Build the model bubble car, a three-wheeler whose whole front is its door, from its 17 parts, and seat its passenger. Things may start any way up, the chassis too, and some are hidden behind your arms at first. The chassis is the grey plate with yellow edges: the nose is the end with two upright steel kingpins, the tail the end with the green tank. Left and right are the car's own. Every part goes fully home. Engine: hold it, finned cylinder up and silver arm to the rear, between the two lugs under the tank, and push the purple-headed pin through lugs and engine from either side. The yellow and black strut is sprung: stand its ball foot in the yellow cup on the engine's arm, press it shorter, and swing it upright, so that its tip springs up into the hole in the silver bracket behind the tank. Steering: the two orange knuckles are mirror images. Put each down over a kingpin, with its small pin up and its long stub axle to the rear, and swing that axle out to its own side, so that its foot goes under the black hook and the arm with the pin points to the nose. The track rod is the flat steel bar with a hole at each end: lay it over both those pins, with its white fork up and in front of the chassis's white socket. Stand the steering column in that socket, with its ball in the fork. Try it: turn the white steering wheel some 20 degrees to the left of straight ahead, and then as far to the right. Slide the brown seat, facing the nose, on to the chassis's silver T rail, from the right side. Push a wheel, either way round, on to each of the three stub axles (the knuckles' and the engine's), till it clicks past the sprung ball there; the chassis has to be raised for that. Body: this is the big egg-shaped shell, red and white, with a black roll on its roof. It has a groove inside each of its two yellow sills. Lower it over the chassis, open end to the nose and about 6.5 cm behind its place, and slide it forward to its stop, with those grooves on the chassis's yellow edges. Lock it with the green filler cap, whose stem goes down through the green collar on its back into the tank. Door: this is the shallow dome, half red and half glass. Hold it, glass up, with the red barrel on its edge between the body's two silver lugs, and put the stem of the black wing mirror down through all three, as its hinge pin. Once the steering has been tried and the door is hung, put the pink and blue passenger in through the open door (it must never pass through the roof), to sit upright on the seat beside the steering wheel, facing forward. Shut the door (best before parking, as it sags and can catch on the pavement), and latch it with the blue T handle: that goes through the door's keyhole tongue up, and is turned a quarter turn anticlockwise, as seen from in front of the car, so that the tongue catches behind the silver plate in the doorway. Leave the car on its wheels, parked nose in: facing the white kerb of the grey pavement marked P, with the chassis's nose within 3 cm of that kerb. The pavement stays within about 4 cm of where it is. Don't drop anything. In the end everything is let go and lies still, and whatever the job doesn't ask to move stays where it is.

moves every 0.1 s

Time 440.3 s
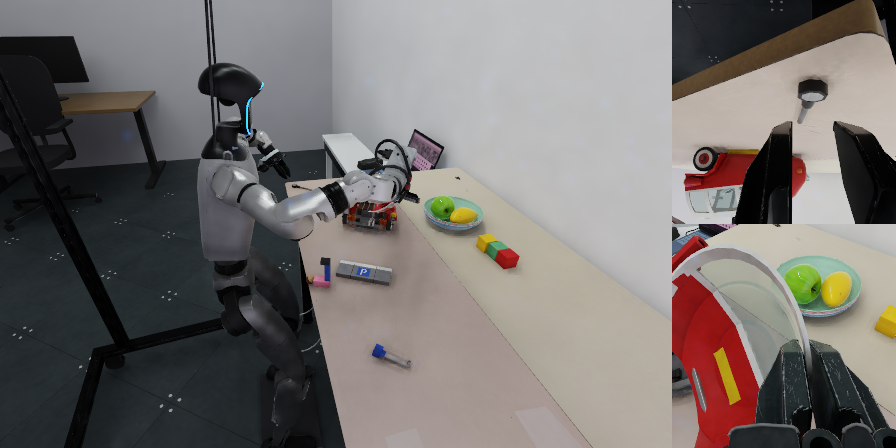C532 R548592437549535579584505446003e484585387 L457639556558577474536504593021e423585528

hold
L502499500492500502500
L502499500485499505500
L498500500482497510500
L489502501489497512500
L487504501495497509500
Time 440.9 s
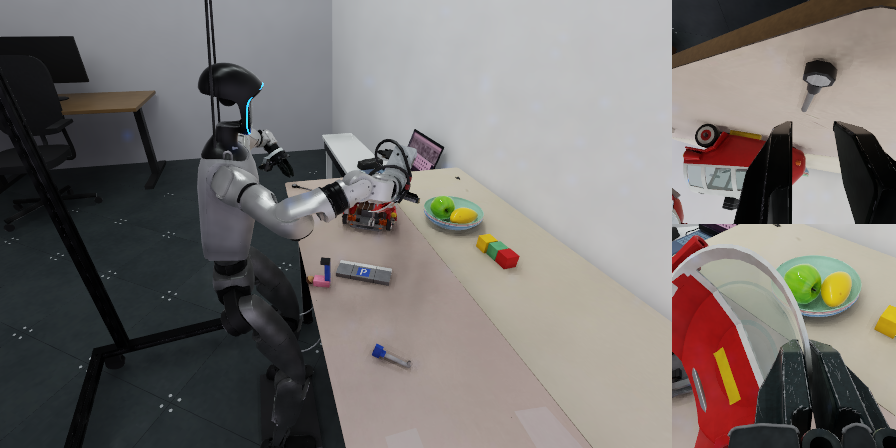C532 R548592437549535579584505446003e484585387 L460638555555574462535521591021e428592528

L491504499498499505500
L496502499
L497502499
L498501499
hold
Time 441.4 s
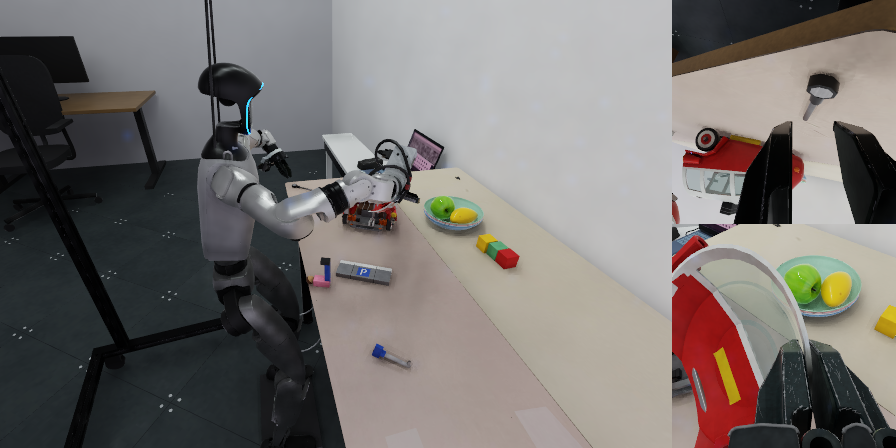C532 R548592437549535579584505446003e484585387 L458639555553575461533523591021e428593528

hold
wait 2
L501501497497499503500
L501500497497499503500
L501500498498499502500
hold
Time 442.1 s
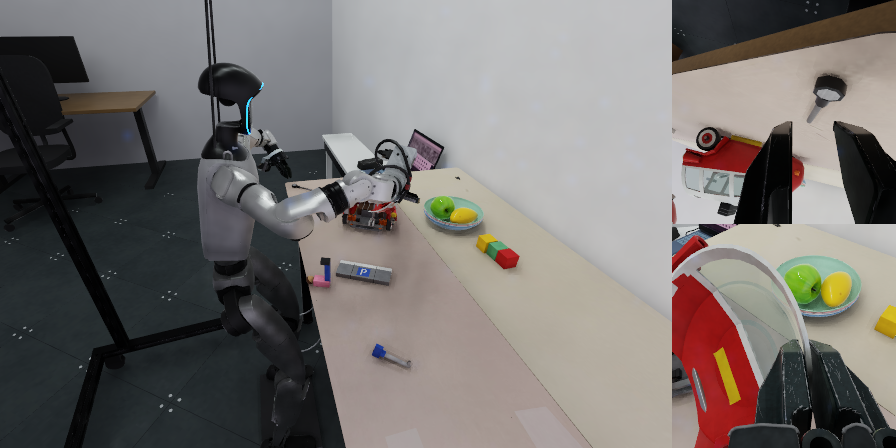C532 R548592437549535579584505446003e484585387 L458639554551575459532527591021e428592528

hold
hold
hold
L500501498497498502500
L501501498497498502500
hold
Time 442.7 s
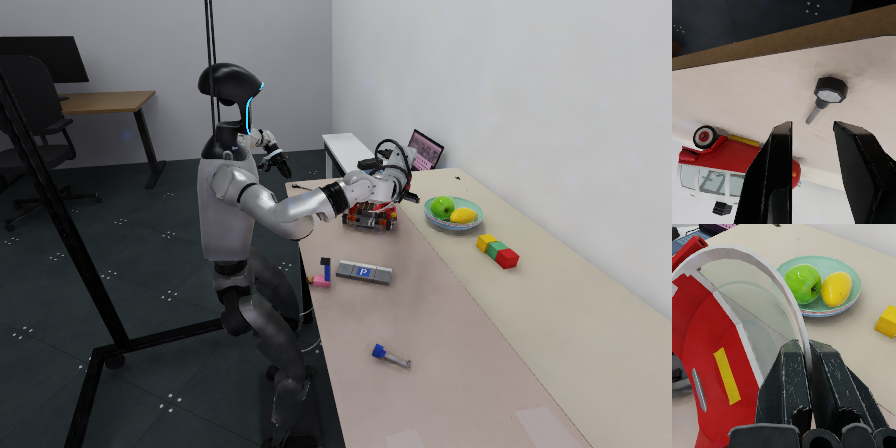C532 R548592437549535579584505446003e484585387 L458639554551576459530529591021e428592528

hold
hold
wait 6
L502500499
L504500497
L501500501506501501511
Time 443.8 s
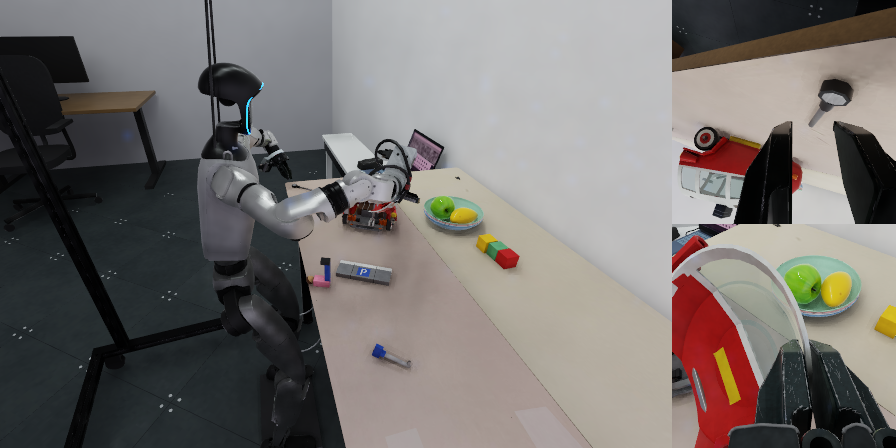C532 R548592437549535579584505446003e484585387 L458640553549577459529530591024e428591529

L499499506510502501511
L500499507511504500506
L502498507514505500500
L499498507517506502500
L503499501517508501500
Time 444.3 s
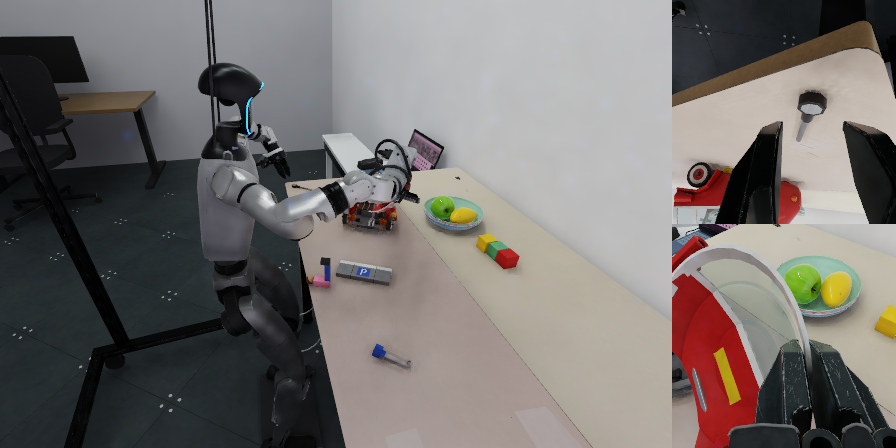C532 R548592437549535579584505446003e484585387 L456639557543586473534512593032e425582528

L508500496516509500500
L507500496510506499500
L505501496504503498500
L504501500
hold
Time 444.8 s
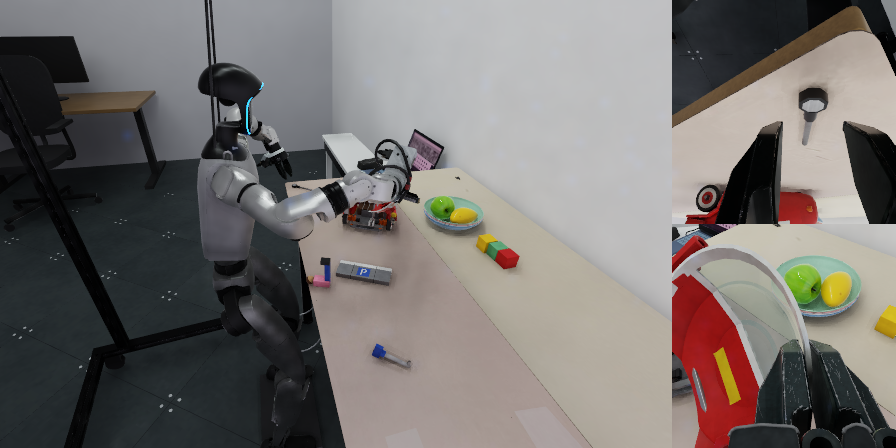C532 R548592437549535579584505446003e484585387 L458639555541589480541502591032e425576527

hold
L501499502
hold
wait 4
L504506499
L507512498
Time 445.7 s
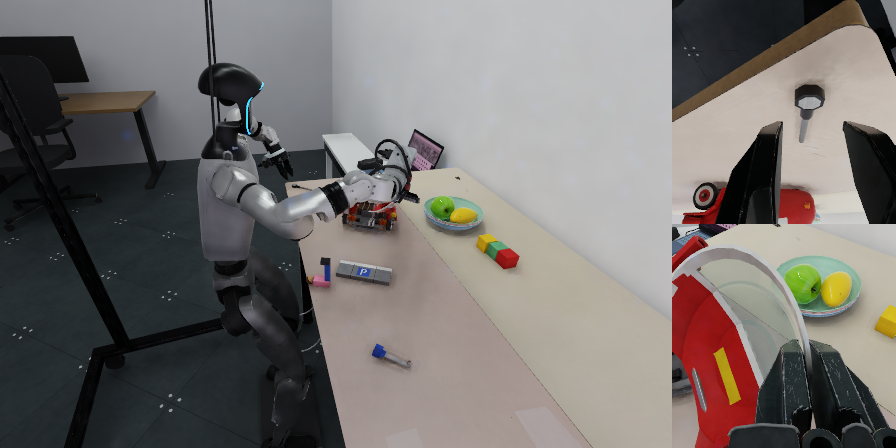C532 R548592437549535579584505446003e484585387 L459640555543588480540501591032e425577528

L505511498501499501500
L503510499
L504509498
L505509498
L504508499
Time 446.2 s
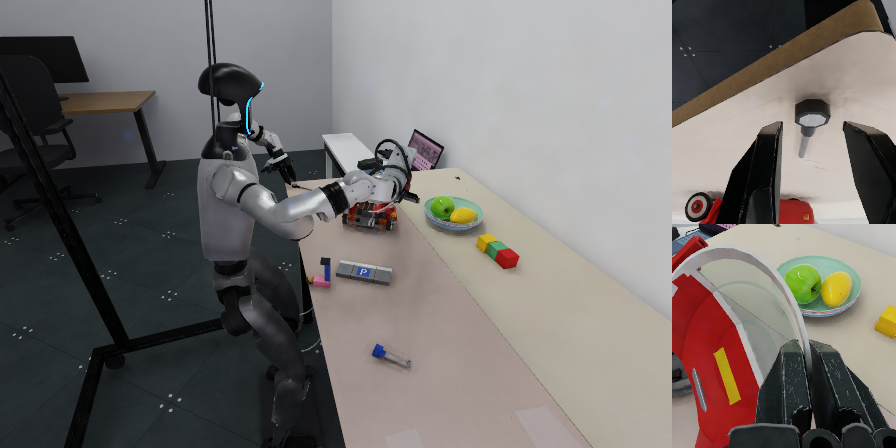C532 R548592437549535579584505446003e484585387 L461645554543588481539501592032e425581528

L502506500
L502505500
L502506499
L503507498
L500506499500500501467
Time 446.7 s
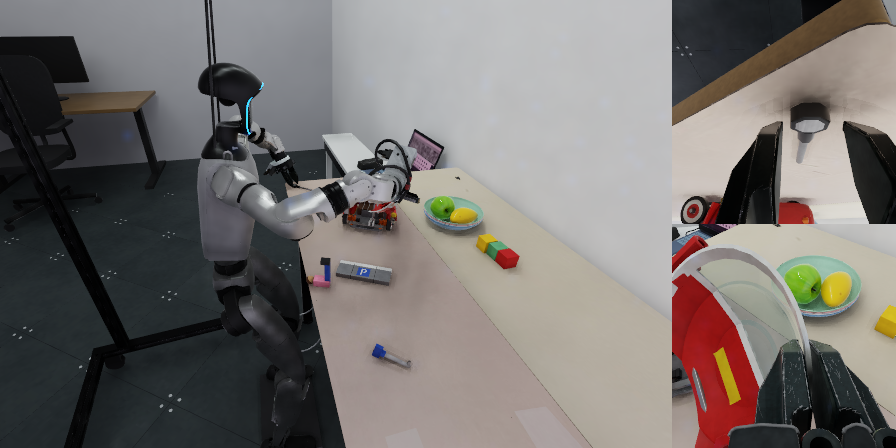C532 R548592437549535579584505446003e484585387 L464647554544588481540500592025e426583528

L496505499500500502467
L497503500500500502481
L497503499500500502481
L497503499500500502481
L497502499
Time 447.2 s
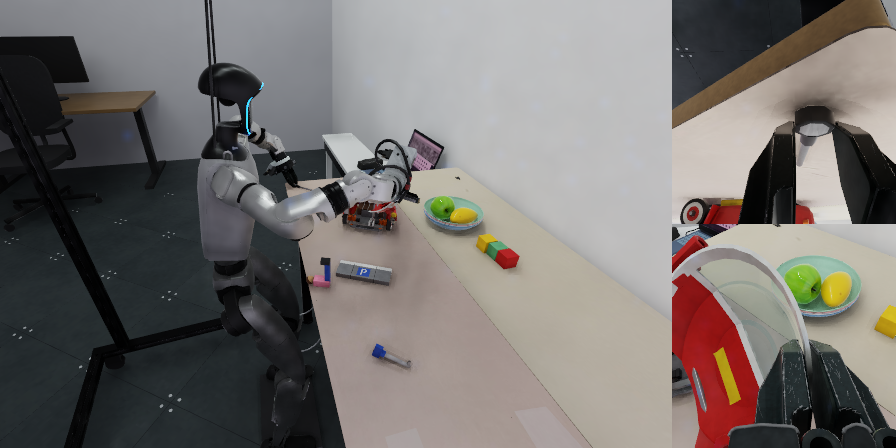C532 R548592437549535579584505446003e484585387 L464647554544588482540499592019e426583528

L497502499
L497502499
L498502499
L498502499
L498502499
L498502499
L498501499
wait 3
R503501499499502497497 L500490500
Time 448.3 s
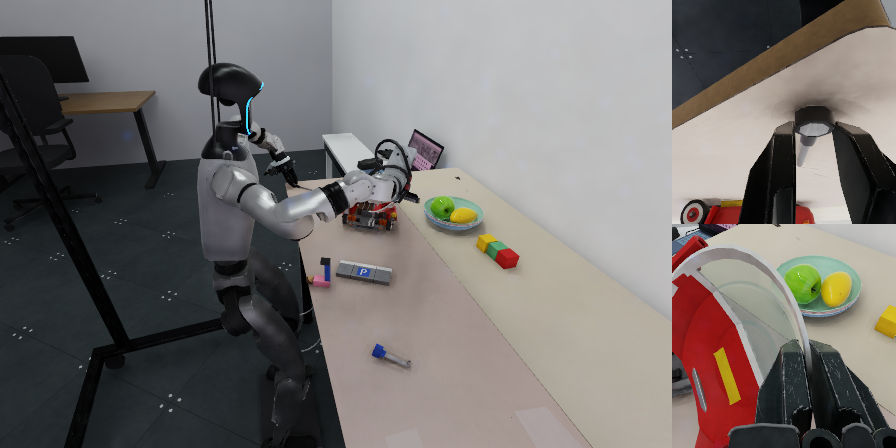C532 R548592436550536579584505445003e483585387 L463647554543589482540499592019e426582528

R505502498498505494497 L500479499
R507503500497507488497 L507479493494495497490
R509501503497508483497 L519483488489490491490
R509507507498508480497 L524490483485486488490
R508512509499508479497 L525489484485485488490
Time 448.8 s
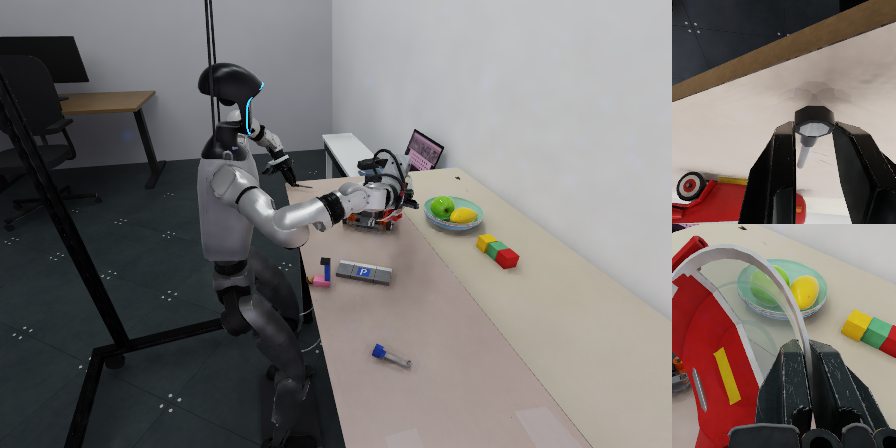C532 R551598436564530571576489436003e482589385 L464644549546585474529513595019e426578528

R504519508497507479497 L525489484485485489490
R501521505495507478497 L524488485485486489490
R497521502491505479497 L524487485485486489490
R494519502489503480497 L525486486485486489490
R492515501488501481497 L525486486484486490490
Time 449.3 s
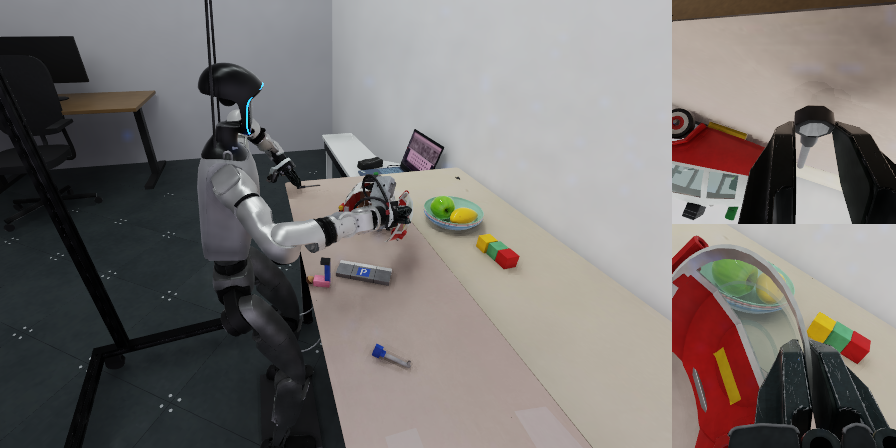C532 R551609436577518561563462432003e478598384 L470643541560572466511534593019e426578528

R489514502487500482497 L524485486484486490490
R488511502486499483497 L525484486484486490490
R487509503486498483497 L525484486483486490490
R488506501485497484497 L526482488483487490490
R487506501485497484497 L526482488483487490490
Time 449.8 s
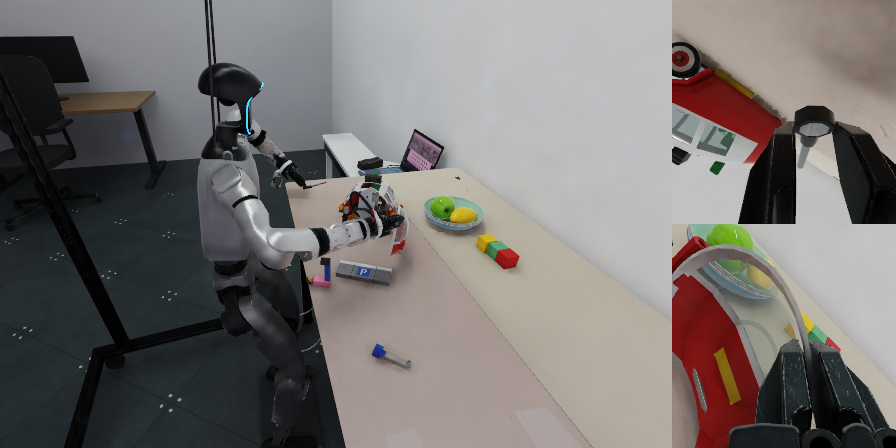C532 R547614436580513558551435443003e476600383 L477640534572558462497557582019e426578528

R487505502485496485497e493502496 L526481487482487490490
R487505502485496485497 L526480487482487490490
R492501502490497490497 L526479488482488490490
R496497503495498494497 L526478488481489490490
R498499502 L526477489481489491490
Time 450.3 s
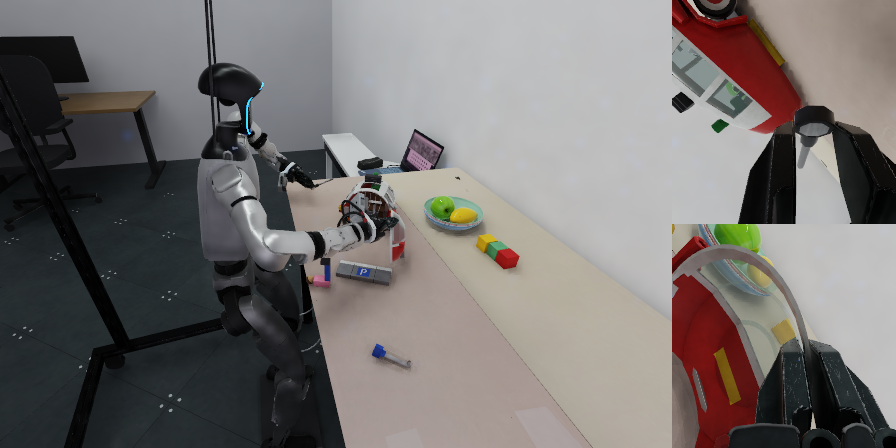C532 R543616436580510559543421456003e474600381 L484636527583541462489578561019e426580528

R498500502 L526477489481489491490
L526476489481489491490
L526475490481489490490
L525474491480490491490
L525474491480490491490
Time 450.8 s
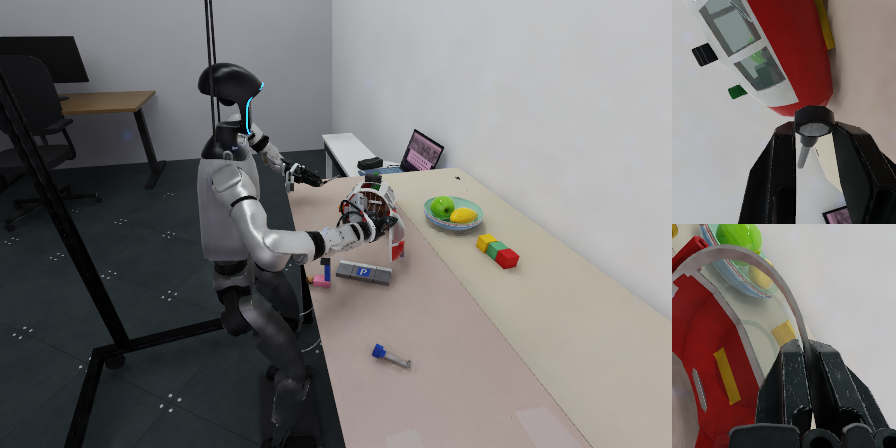C532 R543616436579510560543421457003e474600381 L492630521590525465488593534019e426582528

L524473491479491491490
L524472491479491491490
L523471492479492491490
L523471492479492491490
L523470493479492491490
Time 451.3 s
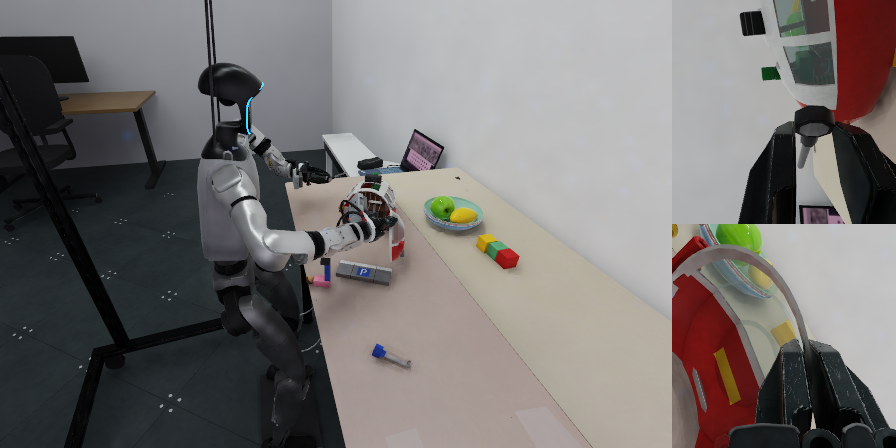C532 R543616436579510560543420457003e474600381 L499623516595508471493600502019e426585529

L523470494479492491490
L522470495479493492490
L521470496478493492490
L521470496478494492490
L521470495478494492490
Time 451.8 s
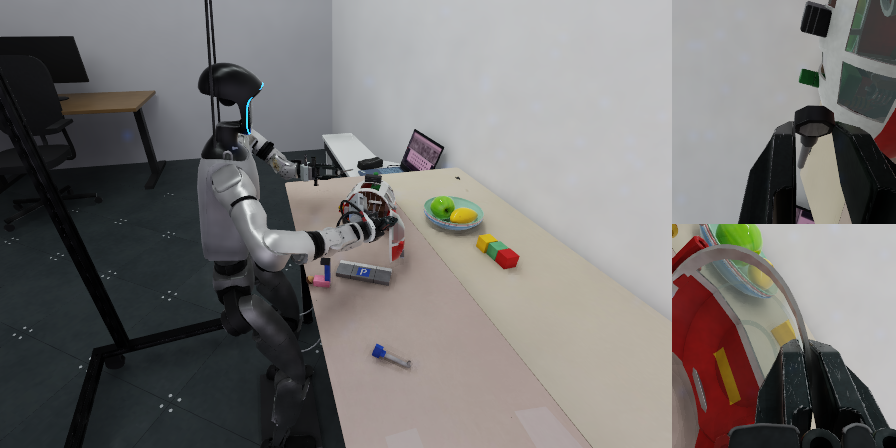C532 R543616436579510560543420457003e474600381 L506616513598493480501595470019e428590529

L520470496478495493490
L520470497479494493490
L520470498479495493490
L520471497478495494490
L520472498478495494490
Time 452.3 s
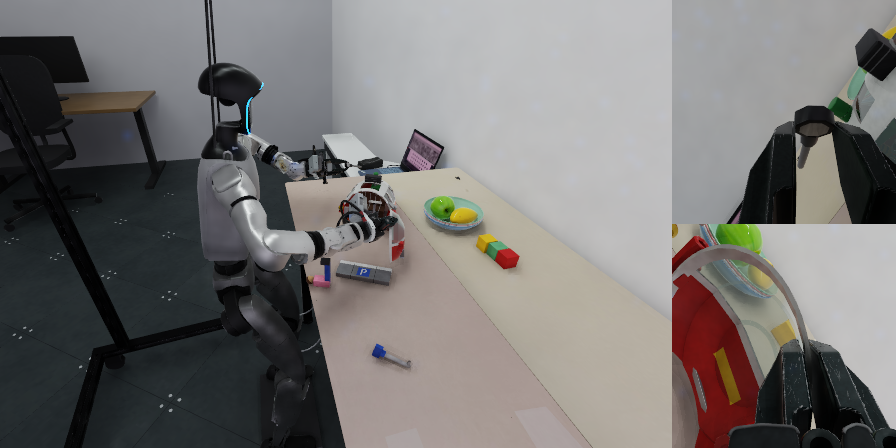C532 R543616436579510560543420457003e474600381 L514608510598482491509580441019e431596528

L520473498478495495490
L520473498478496495490
L520474498478496496490
L521475497477496497490
L522477497478496497490
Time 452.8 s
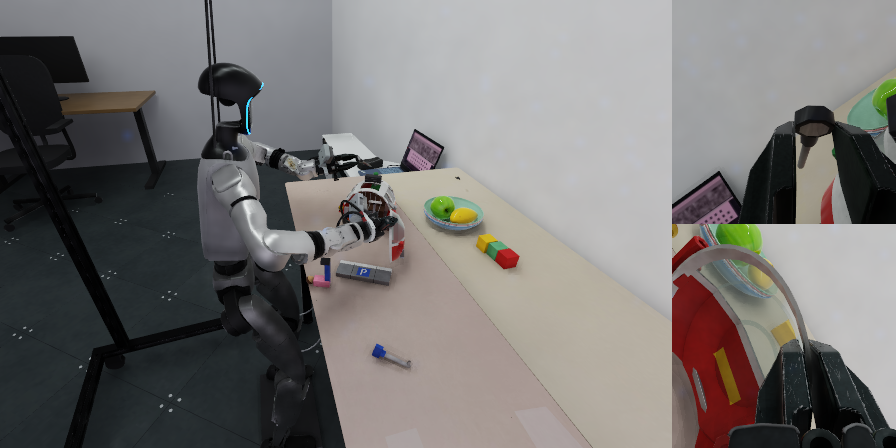C532 R543616436579510560543420457003e474600381 L523602507598479503515556418019e438603525

L523479496478496499490
L524480496478496499490
L525482495478495501490
L526483493478495502490
L527485490479495504490
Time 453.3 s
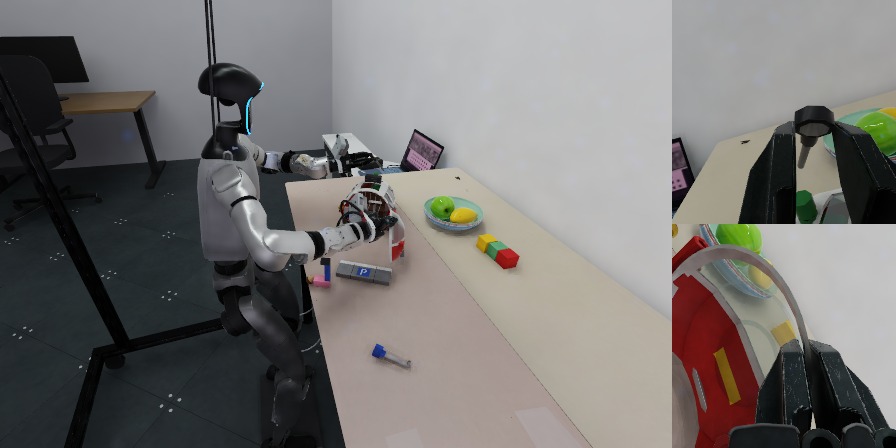C532 R543616436579510560543420457003e474600381 L534598502598486515518526405019e450609519

L527487489479495506490
L527490485480495508490
L527492481481496510490
L524493477483495512490
L522493474484495513490
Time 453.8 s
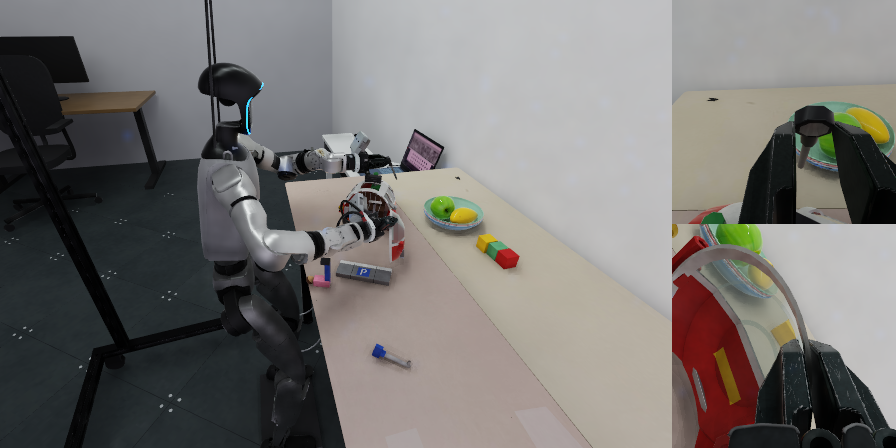C532 R543616436579510560543420457003e474600381 L545598493597507524524502403019e466608507

L517496468485496516490
L513497465487497518490
L507497461489500517490
L503497466492501515490
L500496470494502512490
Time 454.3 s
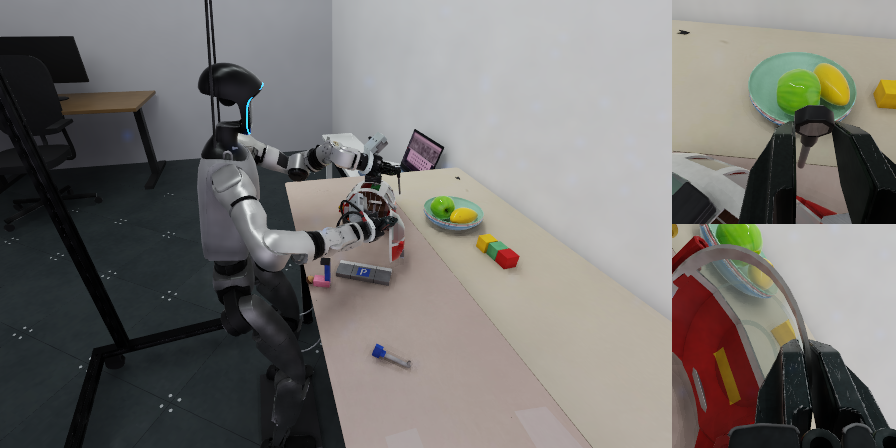C532 R543616436579510560543420457003e474600381 L549601478590536525529494405019e476601492

L498493474496503509490
L497491477497503507490
L497489480498504505490
L498488481498504503490
L498488483498504502490
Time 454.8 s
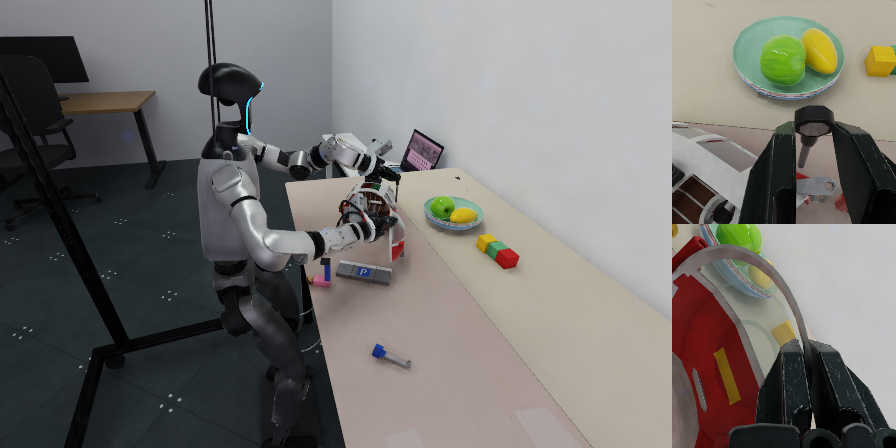C532 R543616436579510560543420457003e474600381 L548603472584548523529494405019e478597487

L498487484498504501490
L498486484499504500490
L499486484499504500490
L499486484499504500490
L499486487499504499490
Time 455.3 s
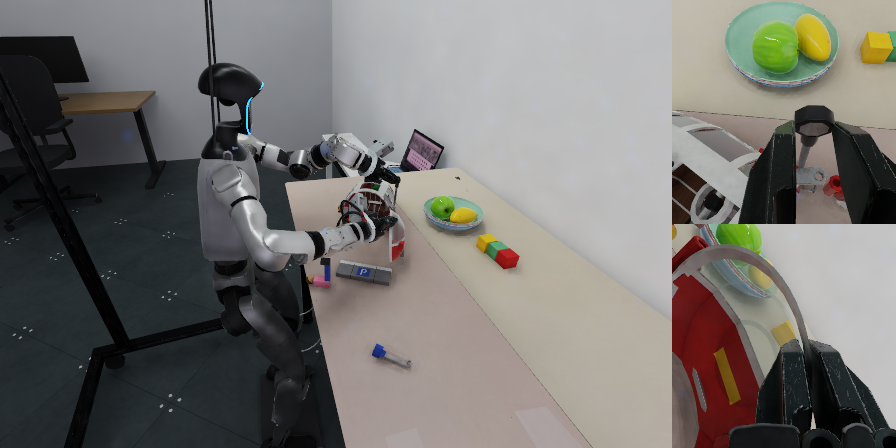C532 R543616436579510560543420457003e474600381 L548603469582553522529495405019e479596484

L499486489499504498490
L500485490499504497490
L500485490499504497490
L500485490499504497490
L500485490499504497490
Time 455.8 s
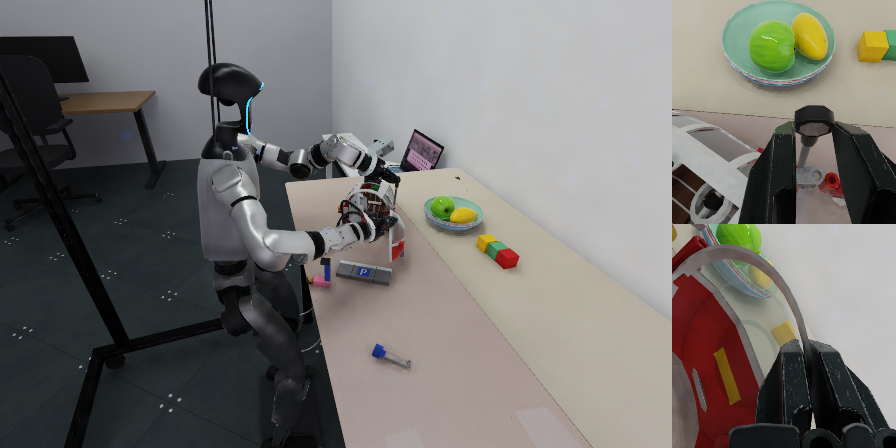C532 R543616436579510560543420457003e474600381 L547602468582553521528494404019e479595484

L500488492499503497490
L500492496
L500495498
L500498499
hold
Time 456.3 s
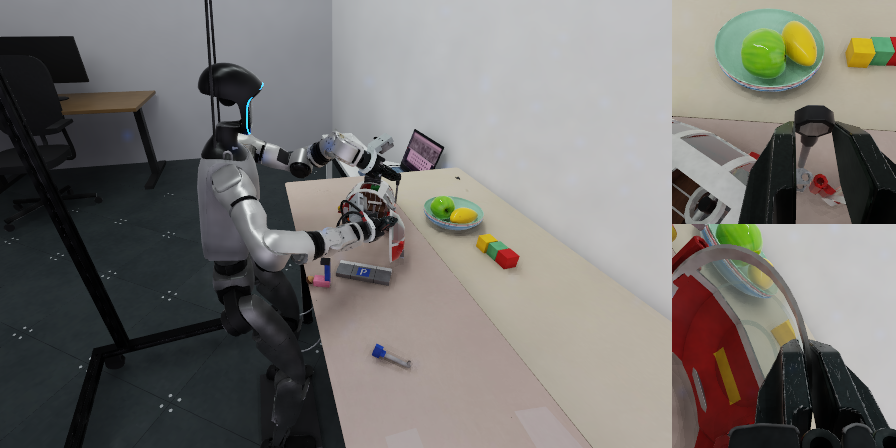C532 R543616436579510560543420457003e474600381 L547600466584551519526493404019e479594483

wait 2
R499500502
R499500505501501500497
R498500507
R498500508
R498498508500501499497
R498498510
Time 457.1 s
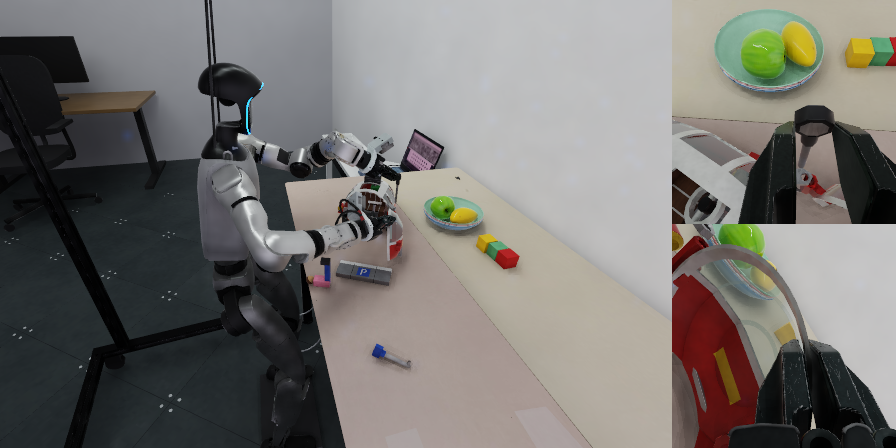C532 R542616439580510559542421456003e474601382 L547600466584551519526493404019e479594483

R499498507
R500498504
R500498501
R500498502
R500498502
R500498501
R500498501
R500498501
hold
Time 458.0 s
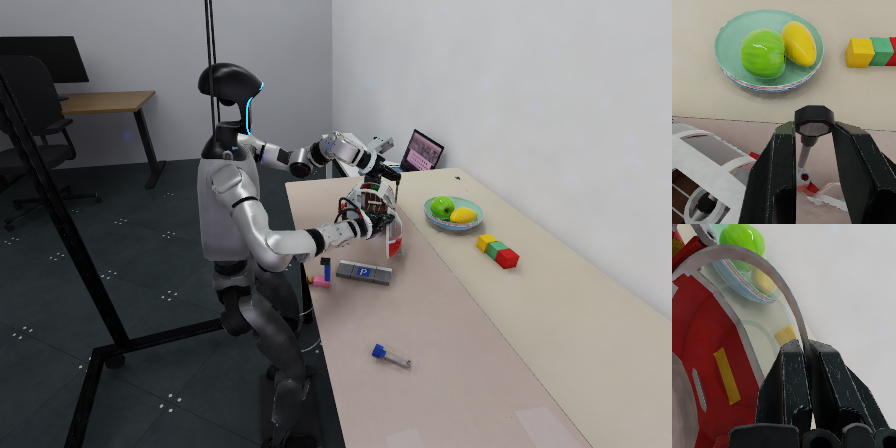C532 R542616440580510559542421456003e475601383 L547600466584551519526493404019e479594483

hold
hold
hold
hold
R501500500
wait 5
L499501498501500500490
L498503496502500499490
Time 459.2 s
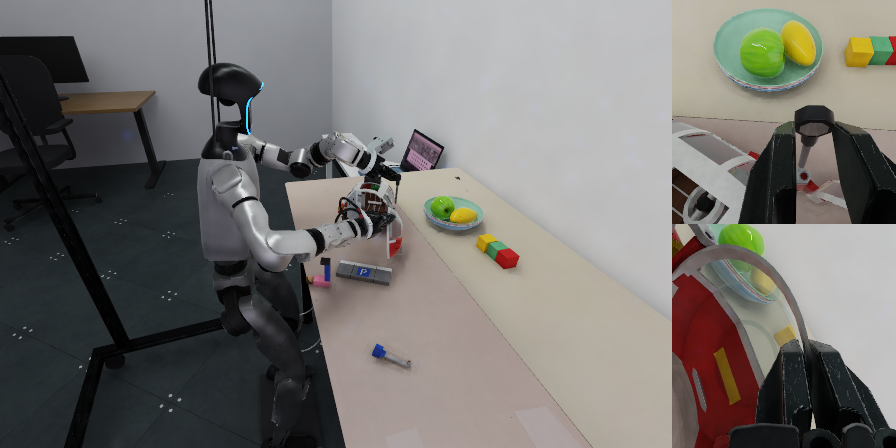C532 R542616440581510558542421456003e475601383 L547600465584551519526493404019e479595483

L497504495503499498490
L498503497503499498490
hold
hold
hold
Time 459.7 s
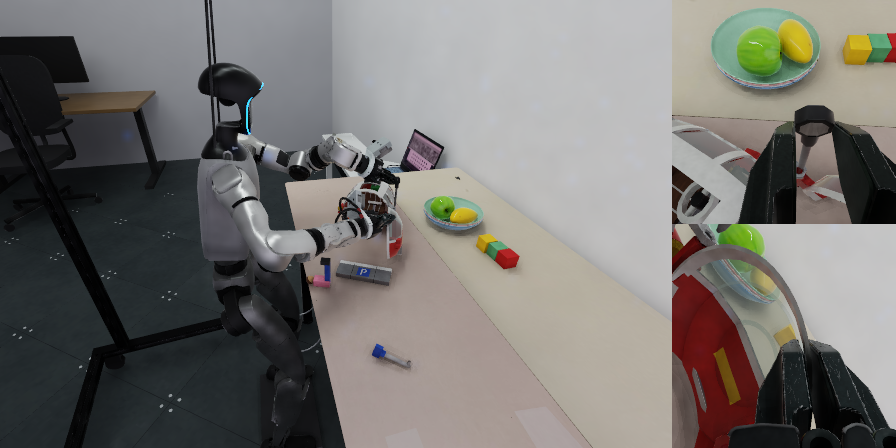C532 R542616440581510558542421456003e475601383 L546601464584550520526495403019e479596482

hold
hold
L499500501
hold
hold
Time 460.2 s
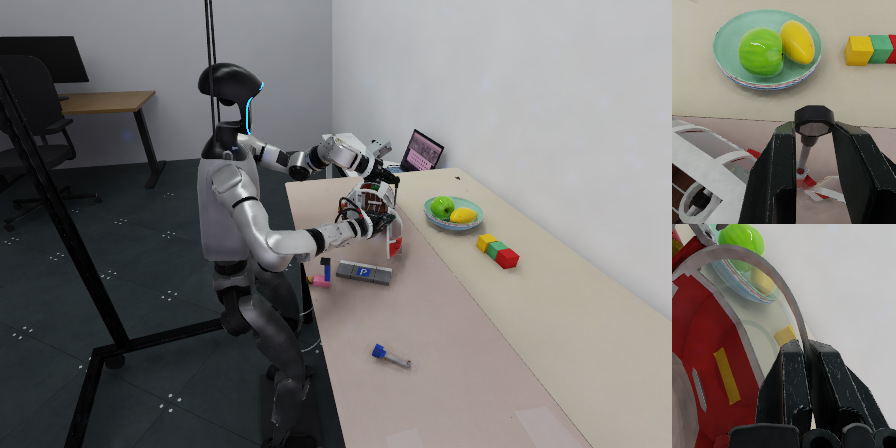C532 R542616440581510558542421456003e475601383 L546601464585549520526495404019e479597482

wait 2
L500502501
L500504501
L500505500
L500505500
L500505500
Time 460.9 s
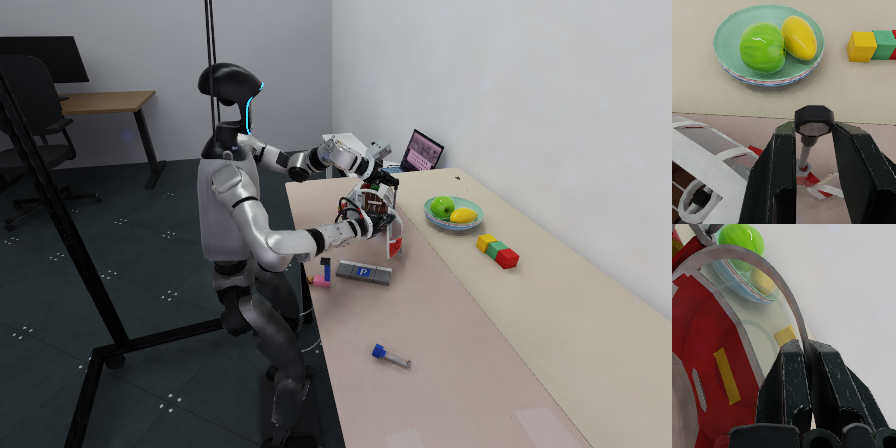C532 R542616440581510558542421456003e475601383 L546603464584550521526496404019e478598483

L500505500
L500505500
L501506500
L501507500
L500507500
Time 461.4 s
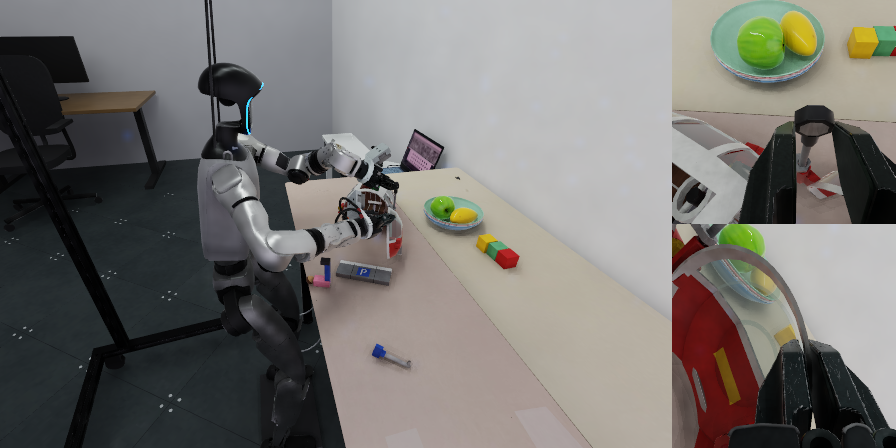C532 R542616440581510558542421456003e475601383 L546606464584550520526495404019e478599483

L500507500
L500507500
L500508501
L500507500
L501504500
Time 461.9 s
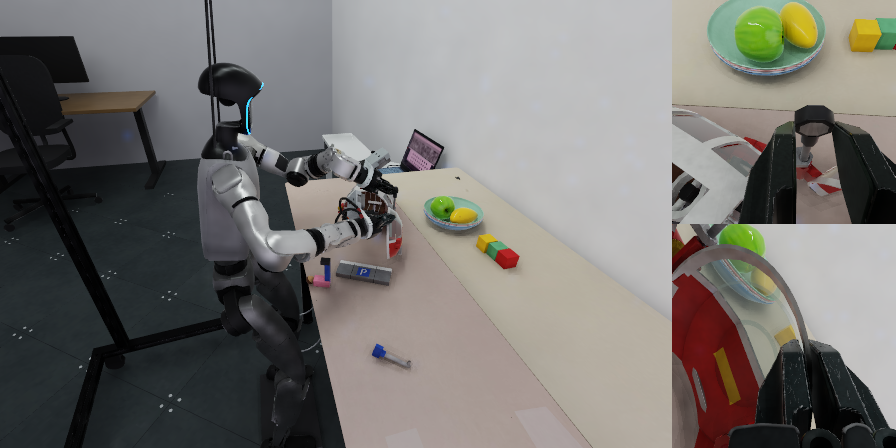C532 R542616440580510559542421456003e475601383 L546609464584550520526495404019e477601483

hold
hold
hold
hold
L500502501
L500504501
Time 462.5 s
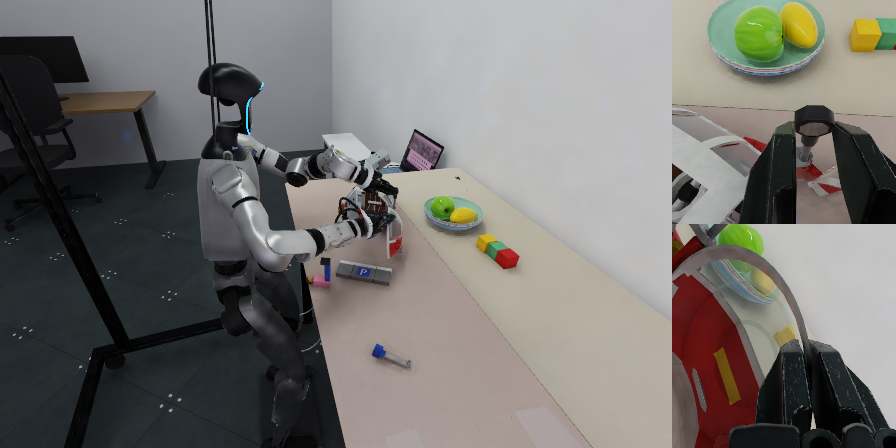C532 R542616440581510558542421456003e475601383 L546610464584550520526495404019e477602483

L500506501
L501505501
L501505500
L501505501
L500504501
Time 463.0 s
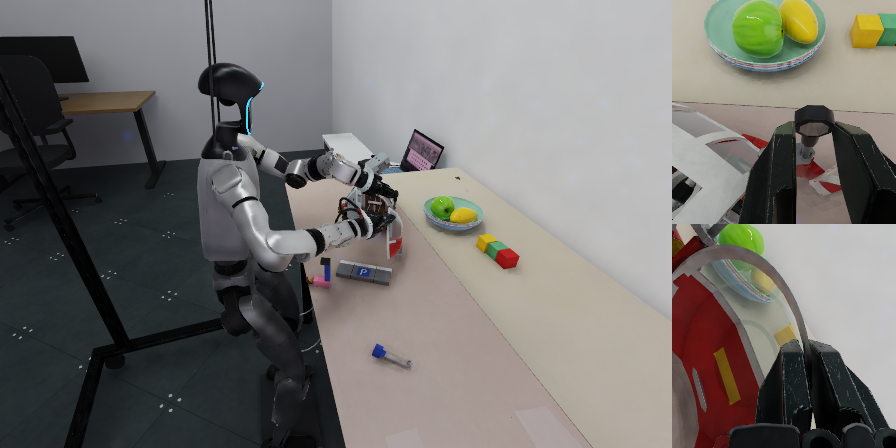C532 R542616440581510558542421456003e475601383 L546612464585549520526495404019e476603483

L500502501
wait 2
L500503501
L500505501
L500506501
L500506501
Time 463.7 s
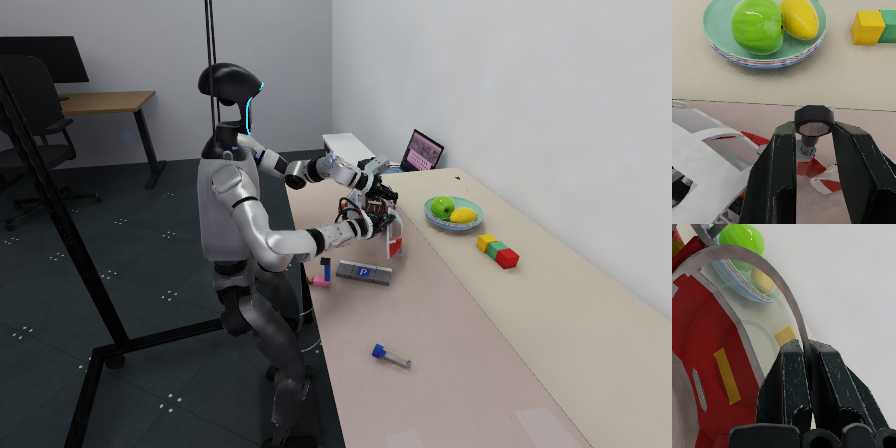C532 R542616440581510558542421456003e475601383 L546614464585549520526495403019e476604483

L500506501
L500506501
L500504501
L500503501
L500502501
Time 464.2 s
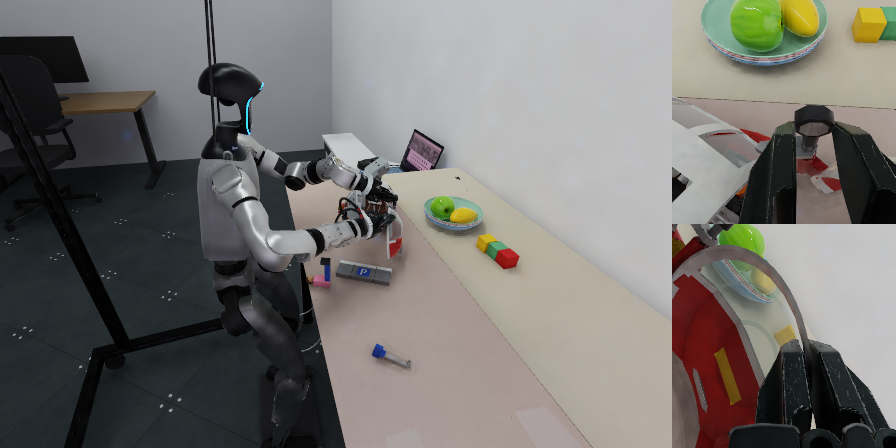C532 R542616440581510558542421456003e475601383 L546615464585549520526495404019e476605483

L500502501
hold
L500502501
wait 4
L500503501
L500505501
L500508501
L499509501
L499509501
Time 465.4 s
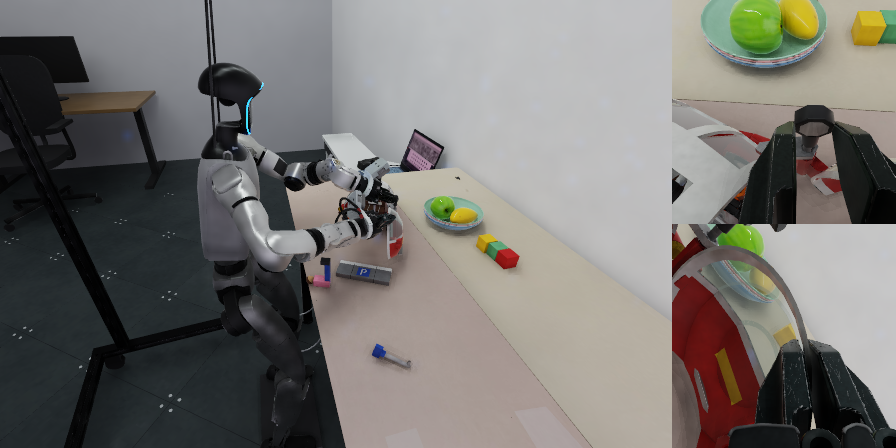C532 R542616440581510558541421456003e475601383 L547616464586547521526495404019e475605483

L499509501
L499509502
L498508501
L498508501
L498508501
L498508502
L498509502
L498508502
L498508501
L498508501
L498509502
L498508502
L498505502
L498502502
L498499502
